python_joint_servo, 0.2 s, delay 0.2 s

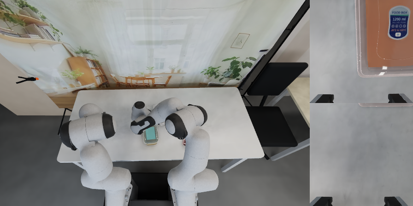R joints 0 30 36 -128 -18 157 -7, 434 135 99, -2 20 -98, 99 17 2, 53. L joints -3 10 19 -150 -38 156 -5, 399 348 94, 6 -18 -98, 98 18 3, 55. Camera -148 -40 1255, 57 2 -82, 2 -100 -1
right.servo_j([-0.008, 0.522, 0.630, -2.239, -0.317, 2.747, -0.125])
right.gripper.move(0.053)
left.servo_j([-0.048, 0.182, 0.325, -2.620, -0.656, 2.722, -0.082])
left.gripper.move(0.055)

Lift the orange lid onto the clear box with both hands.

right.servo_j([0.117, 0.601, 0.575, -2.083, -0.352, 2.652, -0.050])
right.gripper.move(0.056)
left.servo_j([0.017, 0.248, 0.392, -2.520, -0.573, 2.641, -0.033])
left.gripper.move(0.056)
